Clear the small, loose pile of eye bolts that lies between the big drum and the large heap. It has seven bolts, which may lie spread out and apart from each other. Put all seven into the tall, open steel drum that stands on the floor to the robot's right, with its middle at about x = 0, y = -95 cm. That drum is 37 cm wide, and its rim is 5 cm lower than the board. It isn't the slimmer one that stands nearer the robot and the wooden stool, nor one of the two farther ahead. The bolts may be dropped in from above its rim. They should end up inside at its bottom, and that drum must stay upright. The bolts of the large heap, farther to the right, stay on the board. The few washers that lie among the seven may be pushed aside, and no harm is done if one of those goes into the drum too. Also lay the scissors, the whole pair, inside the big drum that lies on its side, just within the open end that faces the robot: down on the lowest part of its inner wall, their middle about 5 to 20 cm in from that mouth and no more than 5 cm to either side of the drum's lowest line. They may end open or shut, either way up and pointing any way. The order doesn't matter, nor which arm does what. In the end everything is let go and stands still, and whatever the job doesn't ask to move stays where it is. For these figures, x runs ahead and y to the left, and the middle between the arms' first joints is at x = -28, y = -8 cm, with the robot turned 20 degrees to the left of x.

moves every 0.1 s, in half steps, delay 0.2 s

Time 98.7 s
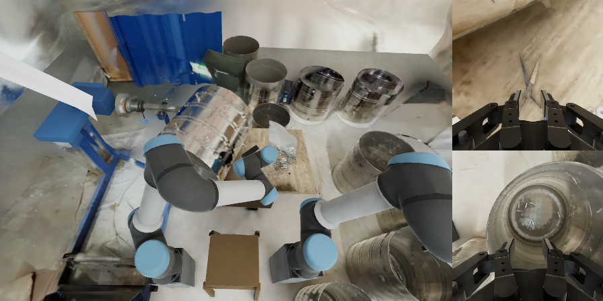C554 R723752295500600500598500481040 L530756398479594527579500562028

L491528504
L493520503
L495516503
L494514501
L494512501
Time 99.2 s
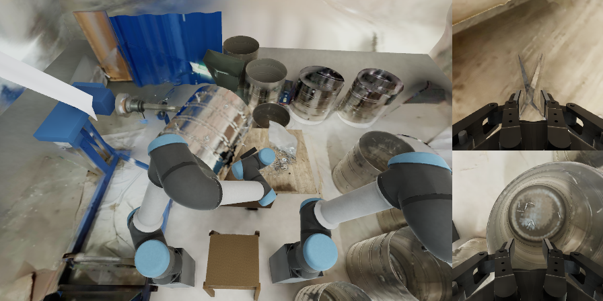C554 R722752295500600500598500481040 L529762400479594527579500561028

L496510500
L496508500
L496506500
L496504500
L496504500
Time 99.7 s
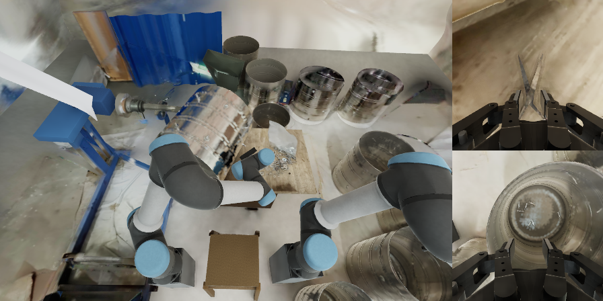C554 R723752295500600500598500481040 L528763400479594527579500561028

L497504499
hold
hold
hold
hold
L500502500
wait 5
L500502500
L500504500
hold
hold
hold
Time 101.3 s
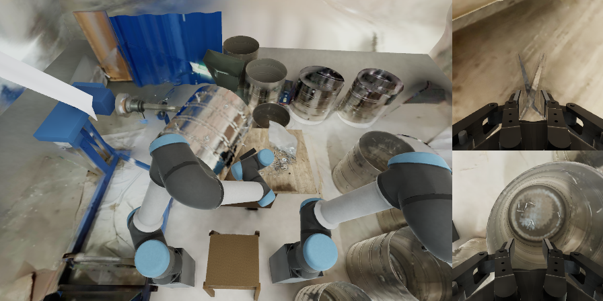C554 R723752295500600500598500481040 L528764400479594527579500561028

hold
L501498497
L501494497
L501496497
hold
L502498499
hold
L502498499500500500472
L502498499500500500472
L502498499500500500472
hold
L500500500
L500500500500500500504
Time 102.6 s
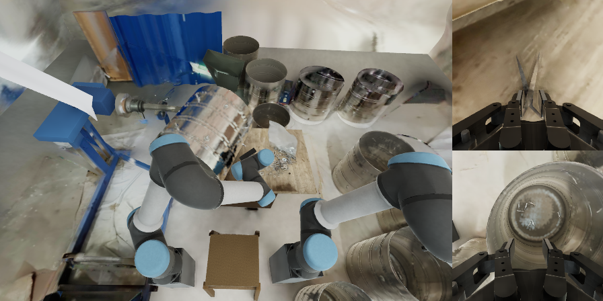C554 R723752295500600500598500481040 L528764400479594527579500561019

hold
hold
L502492499500500500482
L503486496500500500482
L507470492500500500479
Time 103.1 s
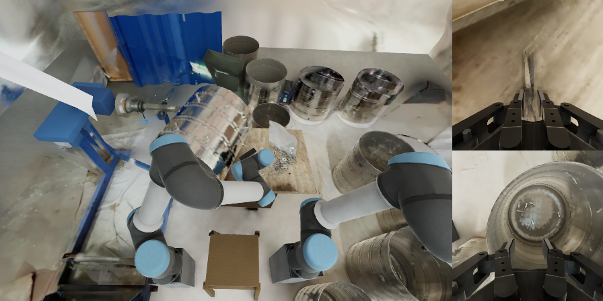C554 R723752295500600500598500481040 L528764400479594527579500561019

L512454488500500500479
L515444486502500499483
L517438485501500497482
L516444488501500497482
L513452489
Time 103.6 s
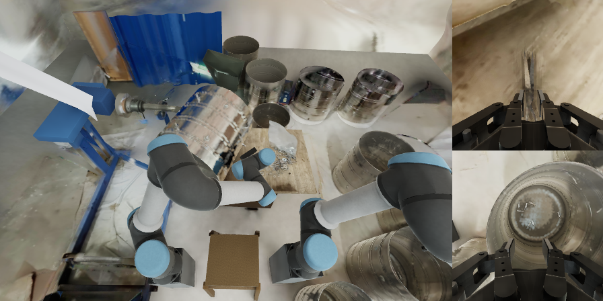C554 R723752295500600500598500481040 L528760398478594527579501561017

L510466493
L509476496
L508482498
L506488499
L506490499
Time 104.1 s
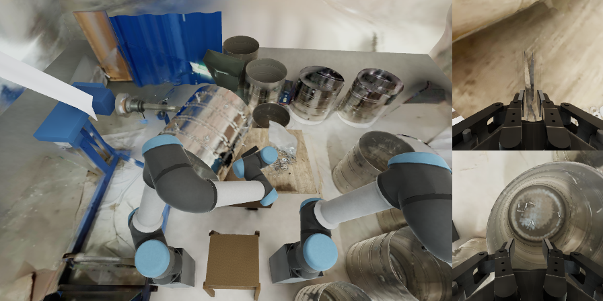C554 R723752295500600500598500481040 L529755397478594527579500561017

L506490499
L506492499
L504494500
L503496501
hold
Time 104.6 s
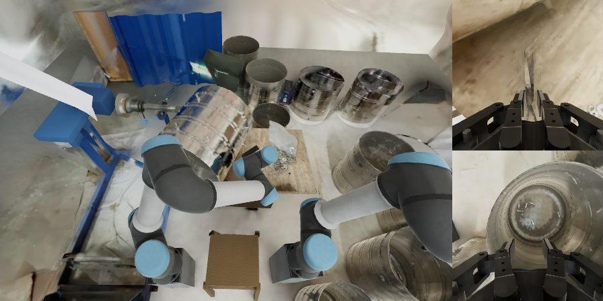C554 R723752295500600500598500481040 L530754397479594527579500561017

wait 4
L494500487501504502490
L489498477501506502490
L475492439501516502490
L462488407500524500490
L446482362500536500490
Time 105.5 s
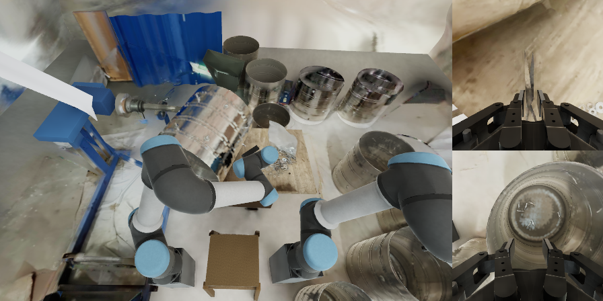C554 R723752295500600500598500481040 L530753396479594528580500561017

L431476327498544501490
L420474299498550501490
L412472283498556501490
L397472279500560500490
L386472280500562500490
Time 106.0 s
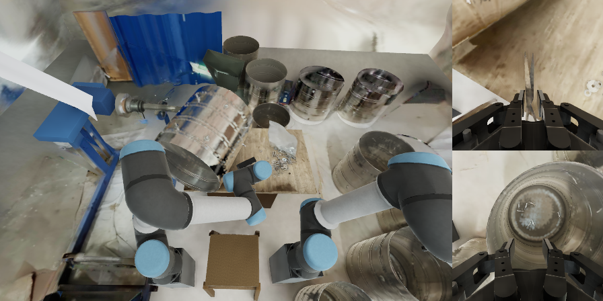C554 R723752295500600500598500481040 L522750375485594531589500545017

L361472301500566500490
L338474323501568502490
L309478373501568502490
L287482414501568502490
L273490472501562502490
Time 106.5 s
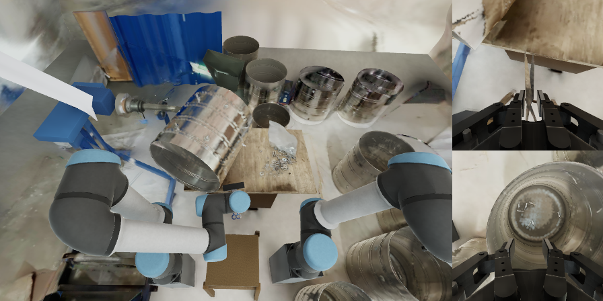C554 R723752295500600500598500481040 L505744343496594534599500514017

L266496518501558502490
L270504563501554502490
L277510595501550502490
L304518627501544502490
L328524650501540502490
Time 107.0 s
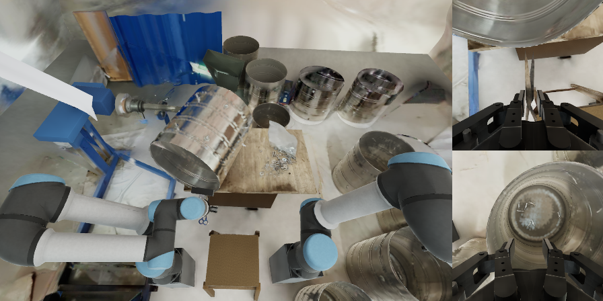C554 R723752295500600500598500481040 L472740339506594533598500482017

L376536680502532499490
L414548708502528499490
L463562731502520499490
L506574742502514499490
L535578728502508499490
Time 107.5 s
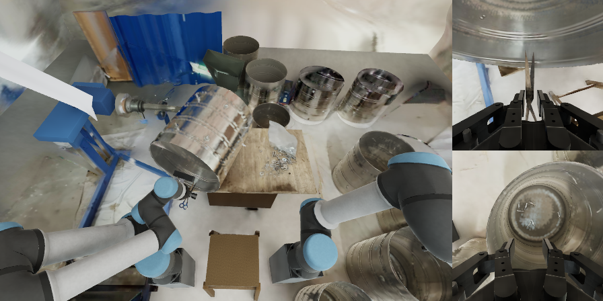C554 R723752295500600500598500481040 L452743360512594531593500464017

L552576708
L554572674
L550568645
L537558604
L527550574
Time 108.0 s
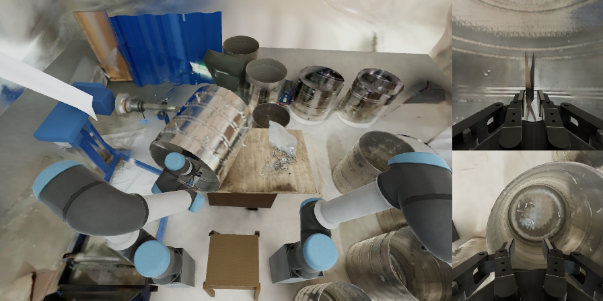C554 R723752295500600500598500481040 L457752392514594532592500460017

L517536545
L510524524
L504514513
L501508506
L499506503
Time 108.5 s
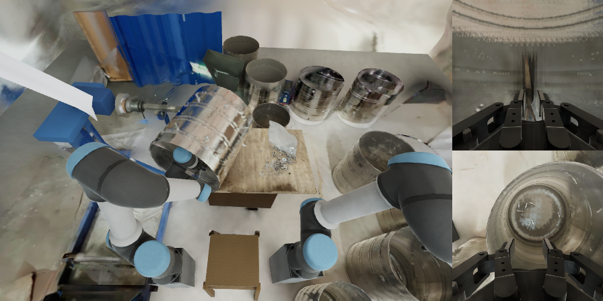C554 R723752295500600500598500481040 L461759403514594532592500460017

L498504501
L498504501
hold
hold
hold
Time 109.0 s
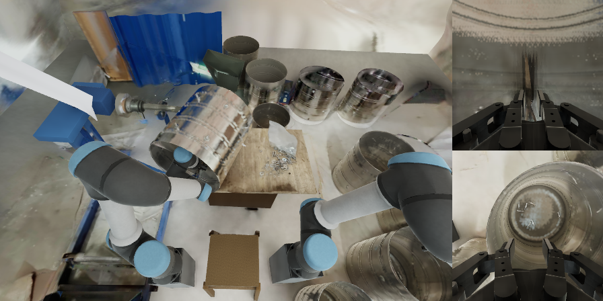C554 R723752295500600500598500481040 L461759404514594531592500460017

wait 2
L500498500500500500514
L500498500500500500513
L500498500500500500513
L500498500500500500513
L497486495500500500512
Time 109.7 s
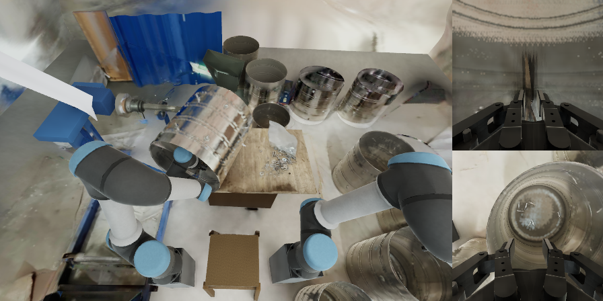C554 R723752295500600500598500481040 L461760404514594531592500460017

L497474490
L485454465
L474438437
L454434391
L438436354
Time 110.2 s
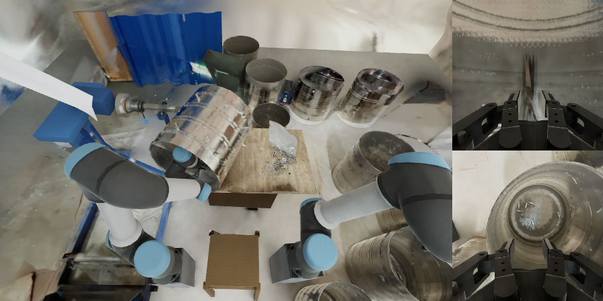C554 R723752295500600500598500481040 L461757403514594531592500460030

L429442336
L426450329
L432460346
L441470364
L455480398
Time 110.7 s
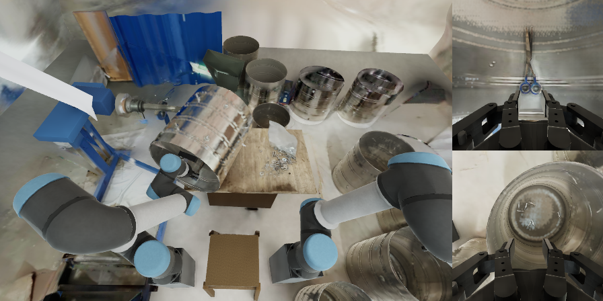C554 R723752295500600500598500481040 L452746383514594532592500460029

L465488424
L478494451
L485498469
L491502482
L495502489
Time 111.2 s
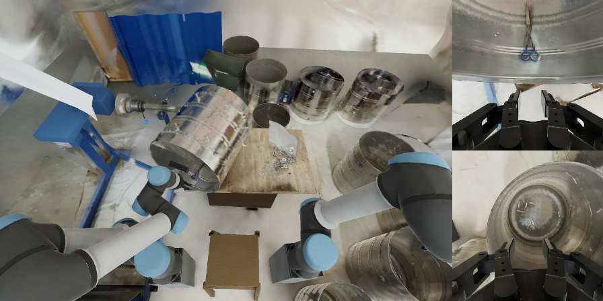C554 R723752295500600500598500481040 L446742369514594532592500460029

L497504493
L497504495
L498504496
L499504498
hold
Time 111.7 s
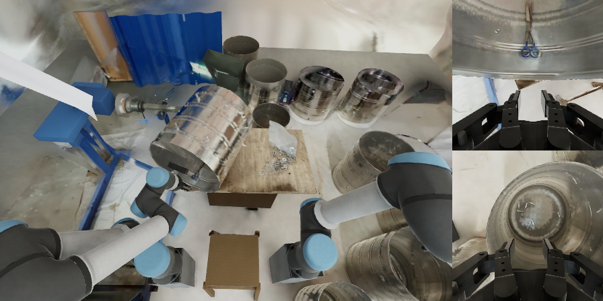C554 R723752295500600500598500481040 L445742367514594532592500460029

hold
hold
hold
hold
hold
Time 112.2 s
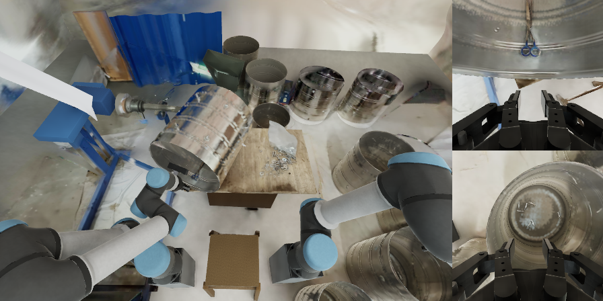C554 R723752295500600500598500481040 L445743367514594531592500460029

hold
hold
hold
hold
hold
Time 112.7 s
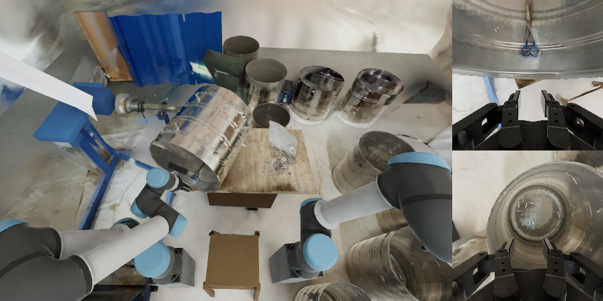C554 R723752295500600500598500481040 L445743367514594531592500460029

hold
hold
hold
hold
hold
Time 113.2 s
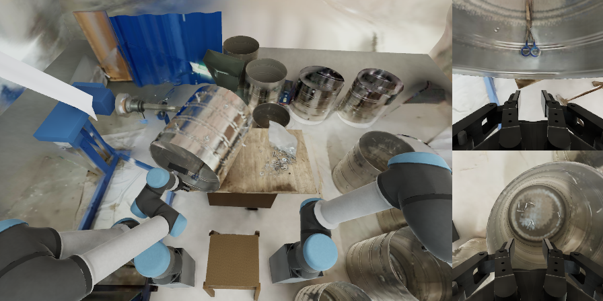C554 R723752295500600500598500481040 L445743367514594531592500460029

done
